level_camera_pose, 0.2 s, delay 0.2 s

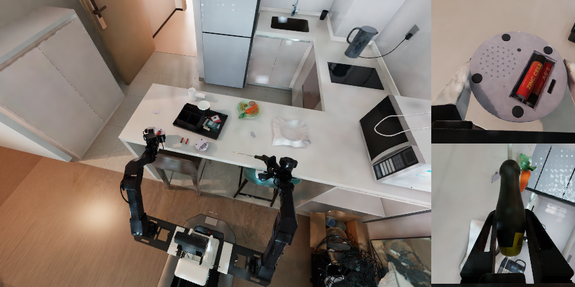R 285 877 441, -31 46 83, -28 -88 39, 28. L -397 951 667, -16 35 93, 99 1 16, 88. Camera 1023, 0 85 53, 100 0 0
R571719360469546583472412539028 L401738417484535593599501516088

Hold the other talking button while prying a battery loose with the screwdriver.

R571719360469546583472412539000 L397744418482535592598500519047
